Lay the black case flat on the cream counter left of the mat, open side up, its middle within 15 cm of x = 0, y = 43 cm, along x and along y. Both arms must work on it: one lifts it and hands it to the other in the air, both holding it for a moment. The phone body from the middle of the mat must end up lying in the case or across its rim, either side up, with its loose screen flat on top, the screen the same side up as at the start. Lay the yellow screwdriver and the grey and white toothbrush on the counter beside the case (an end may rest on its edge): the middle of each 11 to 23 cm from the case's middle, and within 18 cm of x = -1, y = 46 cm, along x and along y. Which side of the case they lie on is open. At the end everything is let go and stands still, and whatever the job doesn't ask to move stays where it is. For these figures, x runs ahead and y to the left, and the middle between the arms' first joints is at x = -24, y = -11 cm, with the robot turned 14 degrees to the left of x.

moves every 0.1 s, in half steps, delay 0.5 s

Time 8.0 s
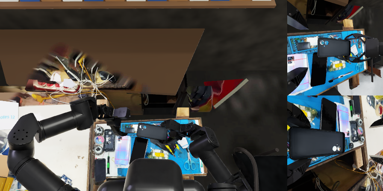C566 R523807330434574510515500599081e601758247 L485791335556582492486500401095e396698289

R477476502
R480462502
R486470503
R493488503
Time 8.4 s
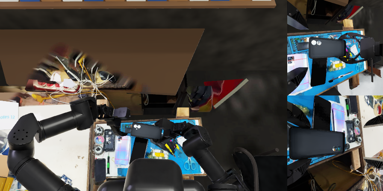C566 R516806331434575510515500599081e597759250 L485791335556582492486500401095e396698289

hold
hold
L510510499
L518520497
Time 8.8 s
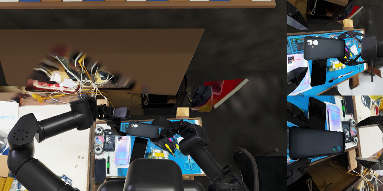C566 R512801331434575509514500599081e595760253 L485791335556582492486500401095e396698289

L524528496
L520528498
L517524499500498500500
L514518500
L513514499
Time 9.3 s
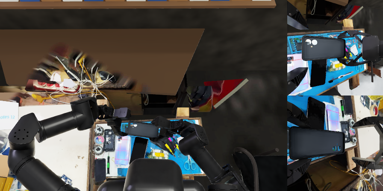C566 R512801331434575510514500599081e595760253 L486792335556582492486500401095e397699290

L509512501
L506512502
L506510502
L509508501
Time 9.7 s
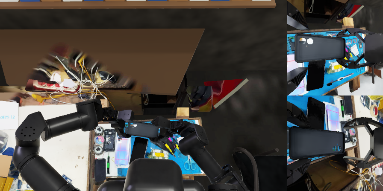C566 R512801331434575510514500599081e595760253 L490797334556583492486500401095e399701292

L509508501
L506508502
L503504502501500498462
L503502502501500498462
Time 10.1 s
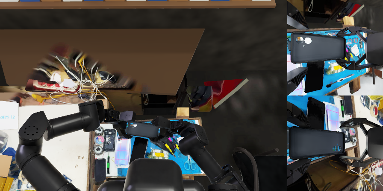C566 R512801331434575510514500599081e595760253 L492800334556583492486500401095e401703293

L501502503500500500467
L502500501500500500476
L502500501500500500476
L500500500500500500476
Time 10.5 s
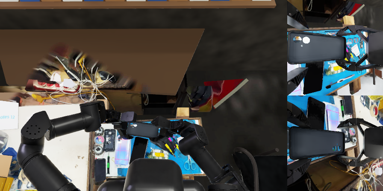C566 R512801331434575510514500599081e595760253 L493801334556583492486500401093e402703294

R500500500500498500514
R500498500500498500514
R500498500500500500512
R501500498500500500507
R509496496
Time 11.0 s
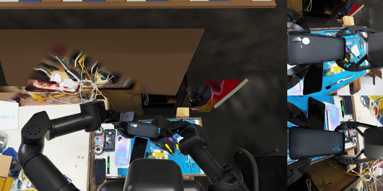C566 R512801331434575509514500599081e595760253 L493801334556582492486500401081e402704294

R520492494
R538488493 L489500502
R548484492 L479500503
R551488494498504499500 L458502507500492500490
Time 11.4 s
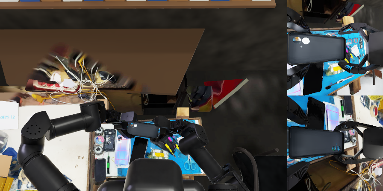C566 R512800332434575509514500599094e596760254 L493801334556582492486500401081e402704294

R548492495 L442502506500486500490
R545498496498504499500 L432506499500476500490
R544500497500504500500 L433506493501468498490
R541500495500504500500 L430508487500464500490
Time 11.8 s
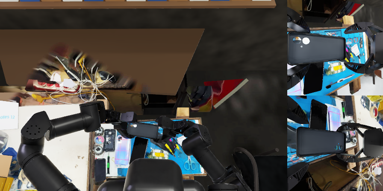C566 R517798331434575509513499599095e598759252 L492801334556582492486500401081e401704293

R543500496498506499500 L432510483500462500490
R542500498 L432510483498460499490
R543500496498504499500 L431510482498460499490
R544502497498506499500 L431510485500462500490
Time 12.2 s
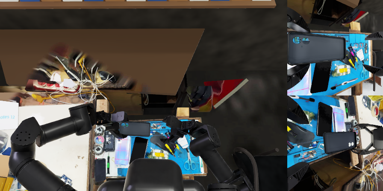C566 R526797330435575511516499599095e604756248 L480802335557582500500500400081e394703286

R543500496 L432512483499462502490
R543500496500504500500 L432512483497460501490
R544500497498504499500 L432510483498460499490
R543502496498506499500 L430512484500460500490
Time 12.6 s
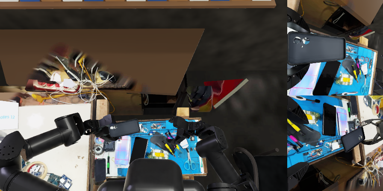C566 R534796330435575513519500598095e607755244 L465804333555582516528500404081e385703272

R544502497 L432510483500460500490
R544502495498504499500 L432510483498462499490
R544502497498506499500 L433510486500462500490
R543500496 L430512487500460500490
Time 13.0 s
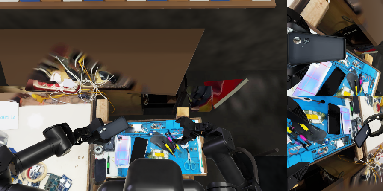C566 R542796330436575515522500597095e610753240 L451806330548582531554500416081e380702260

R544502497498504499500 L432512483499460497490
R544502497498506499500 L430510484500460500490
R544502495 L427512485499460502490
R544500495498504499500 L429510486500460500490
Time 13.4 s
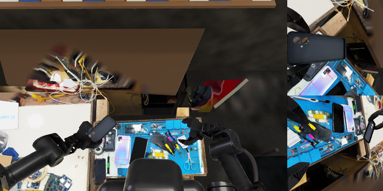C566 R551796330437575517526500597095e613751237 L436808328537582543576500435081e377701248

R544500497499506497500 L427512485500460500490
R543500496 L427514485500460500490
R543502496498504499500 L430514487500462500490
R545502496498506499500 L444526488499470502490
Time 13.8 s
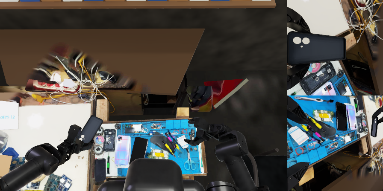C566 R559796330437575519529500596095e615749234 L422810325523582552592500460081e376700240

R543500496 L457538489499478502490
R544500497498504499500 L478546493500490500490
R544502497498506499500 L490548494
R544502495 L496536495
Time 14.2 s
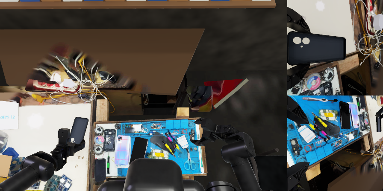C566 R567795329439576521531499595095e616747231 L408812322507582557599499488081e376700236

R544500495497504501500 L498522496
R544500497498506499500 L498508499499498502515
R544500497 L498502499500498500515
R543500496500504500500 L500500500500500500512
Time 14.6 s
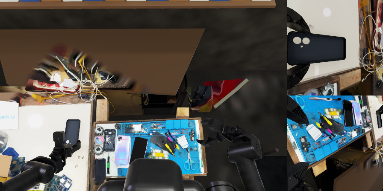C566 R576795329440576523535499594095e618745229 L401819321500582558600500501081e376701239

R544500497500506500500 L501500498500500500507
R541498495 L498490499
R540496497497504501500 L500478500
R533476497 L500446504
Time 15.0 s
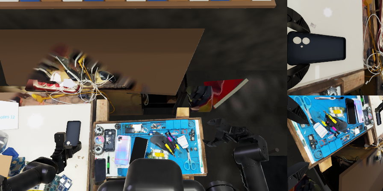C566 R584795329441577524537500593095e619744227 L400823321499582557600500501085e377703243

R525456497498504499500 L500420507
R514452500 L500414512
R503456499 L501420513
R499476497 L502454508
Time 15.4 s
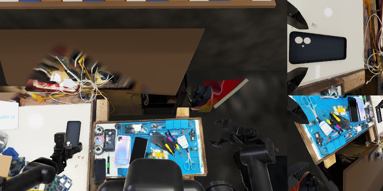C566 R592794329441577526540499592095e620742226 L400822320499583556600500501095e376702241

R501492498 L500482507
hold
hold
hold
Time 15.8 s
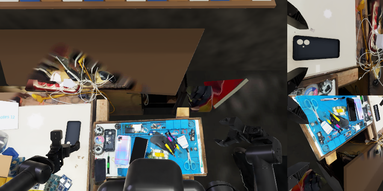C566 R596787328442577527542500591095e622740226 L400809320499583556600500501095e376698230

L506498506e498502506
L523500517499500497500e497504524
L551504532497502493500e495510549
L577506544495502492500e497514572
L598506550494504491500e501518593
L620506550489506491500e508520607
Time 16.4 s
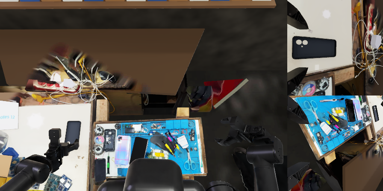C566 R596785328442577527542500591095e622740226 L400805321499582557600500502095e377698228

L638510540485506490500e518522621
L653510528482508491500e532518629
L658506515480510494500e546516633
L663504497477512499500e559516632
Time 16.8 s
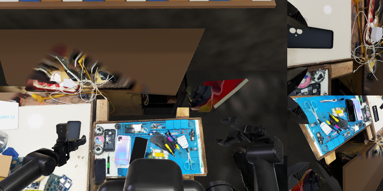C566 R596785328442577527542500591095e622740226 L412806327503584554600495501095e376699238

L661500477475514503500e572514626
L653496460475516506500e583510616
L639494446476516508500e588508603
L622492435475516510500e593504589
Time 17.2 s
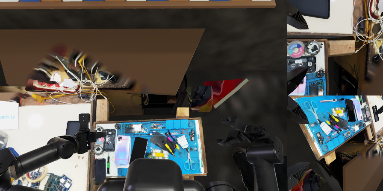C566 R596785328442577527542500591095e622740226 L441808334511590543599489499095e381703263

L605490431478518512500e591502574
L584488435483516513500e583502560
L564490441486514510500e569500544
L541492457490510508500e553498529
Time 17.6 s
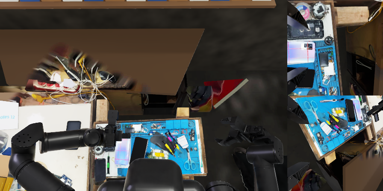C566 R596785328442577527542500591095e622740226 L473808326511597523599491491095e396706287

L522494476494506506500e531500518
L509498494e513500506
hold
hold
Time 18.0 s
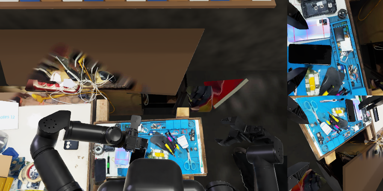C566 R596785328442577527542500591095e622740226 L493806312504600507598497481095e413707302

hold
hold
L501510503
L502520508
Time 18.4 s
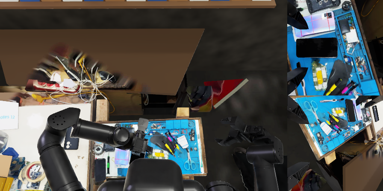C566 R596785328442577527542500591095e622740226 L497805307501600503597500477095e419707305

L503540514
L503556518
L501564517499500502494
L501566517499500502494
L500558512500500500494
L497550505
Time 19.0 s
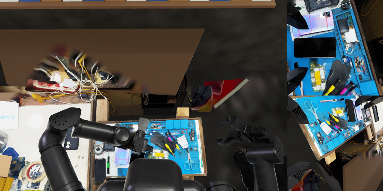C566 R596785328442577527542500591095e622740226 L498808309501600503597500477095e421708306

L498534499
L499524497
L499512497500500500463
L498506496499500502463
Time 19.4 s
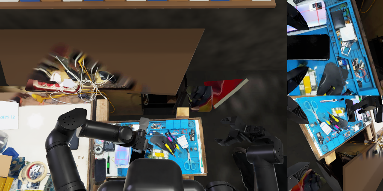C566 R596785328442577527542500591095e622740226 L499820313501600503597500477091e425713306

L498502499500500500469
L498502499500500500477
L498500499500500500477
L498500499500500500477
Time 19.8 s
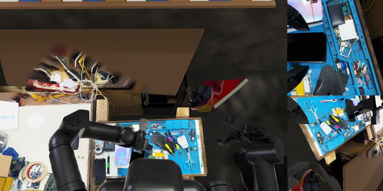C566 R596785328442577527542500591095e622740226 L499826313501600503597500477086e427716306

L498492499
L499484497
L500452500
L502426504
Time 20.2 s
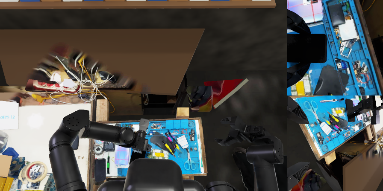C566 R596785328442577527542500591095e622740226 L499825313501600503597500477076e427716306

L505420508
L503428502
L502460501
L503486502
hold
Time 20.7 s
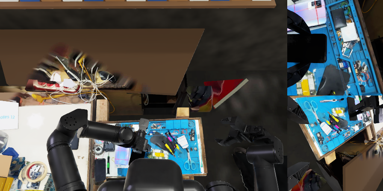C566 R596785328442577527542500591095e622740226 L498819312500600502597500477076e425713306

hold
L491498504
L481500504
L459500509
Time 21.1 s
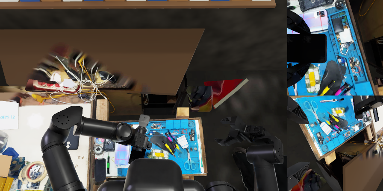C566 R596785328442577527542500591095e622740226 L498808313501600503597500477076e422707306

L443502511
L432502518
L432502518
L429500519
L429500519
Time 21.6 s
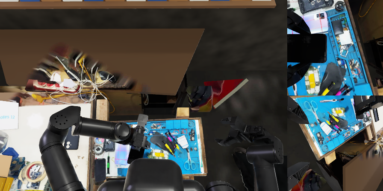C566 R596785328442577527542500591095e622740226 L496808314501600503597500477076e420706305

L428502521
L429502519
L429502519
L428502521
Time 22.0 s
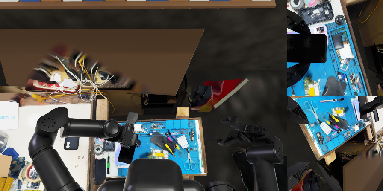C566 R596785328442577527542500591095e622740226 L482809316501600503597500476076e411703301

L428502521
L426502520
L426502520
L428500521
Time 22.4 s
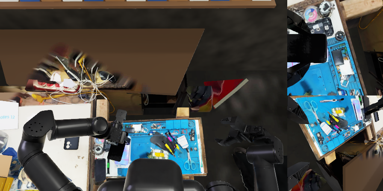C566 R596785328442577527542500591095e622740226 L468809320501600503597500476076e402700295

L428500521500500500490
L428502521
L426502520
L427500518
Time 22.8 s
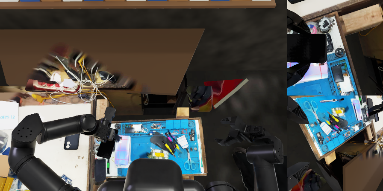C566 R596785328442577527542500591095e622740226 L454810323501600503597499476076e396698290

L426500520
L428502521
L429502519
L427500518501500503490
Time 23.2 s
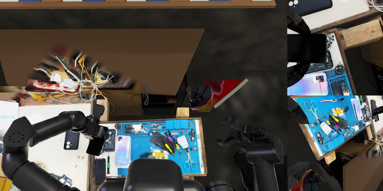C566 R596785328442577527542500591095e622740226 L440810327502600503597499476076e392696285

L427500518
L427500518
L427504518
L432506518
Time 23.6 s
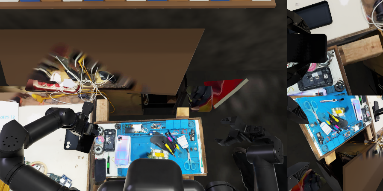C566 R596785328442577527542500591095e622740226 L426810331502600503597499476076e389695281

L449522513
L464536508
L484544499
L490544496
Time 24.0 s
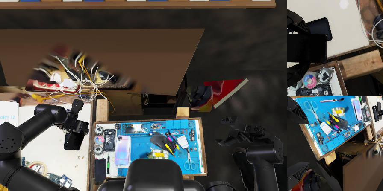C566 R596785328442577527542500591095e622740226 L411811334501600503597500475076e388694280

L498530496
L498518496
L499508502500500500520
L500502500500502500520
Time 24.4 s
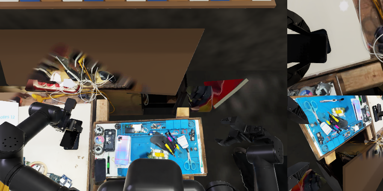C566 R596785328442577527542500591095e622740226 L402815337501600503597500476076e389696281

L497500501500502500518
L500500500500500500509
L498490499
L498480499
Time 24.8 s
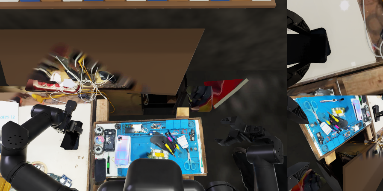C566 R596785328442577527542500591095e622740226 L402820336500600503597500476076e390698282

L500452500
L500428500
L501428506
L503440507
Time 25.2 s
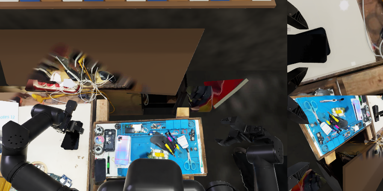C566 R596785328442577527542500591095e622740226 L402820337500600503597500475095e390698282

L502468504
L501490503
hold
hold
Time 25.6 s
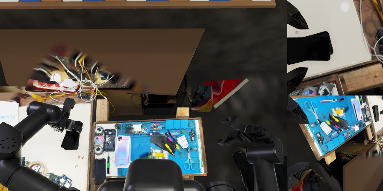C566 R596785328442577527542500591095e622740226 L401810336500600502597501475095e388694279

hold
hold
L518502502500506500500e505500508
L567508509501524503500e520502529
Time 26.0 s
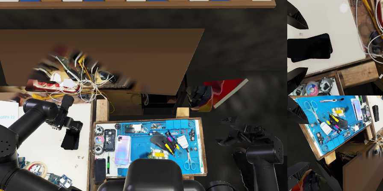C566 R596785328442577527542500591095e622740226 L402804337500600503597500475095e387691278

L640518515502548504500e541510559
L717524505503570499500e563520580
L777528474505584496500e584532591
L820524428509592486500e602546593
L700514438503556488500e564532552
L701502407502556482500e571538545
L760484366510572473500e600554551
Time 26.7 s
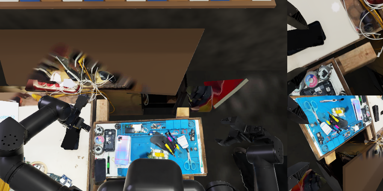C566 R596785328442577527542500591095e622740226 L420807339498600504588503453095e393693285

L705482379501552477500e576540536
L665470375500544474500e568540524
L682450355506550468500e580546522
L684436325501550465500e585548518
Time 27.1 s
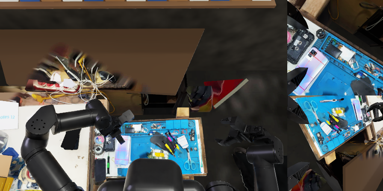C566 R596785328442577527542500591095e622740226 L470810329508599508554503416095e409699300

L603454393501528477500e551530506
L541480455499510490500e518512502
L511496490
L503500499
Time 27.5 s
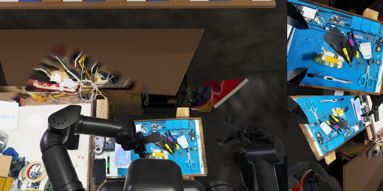C566 R596785328442577527542500591095e622740226 L512805305528596506518501402095e423707307

L503500499
hold
hold
hold
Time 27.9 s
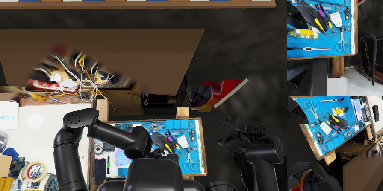C566 R596785328442577527542500591095e622740226 L530798286541591500500500400095e434713309

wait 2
L503510499498500499494
L503520499498500499494
L498544496500500500469
L499560494500500500471
L496570491498500503460
L498570492499500502466
L497564493499500502473
L494558491499500502485
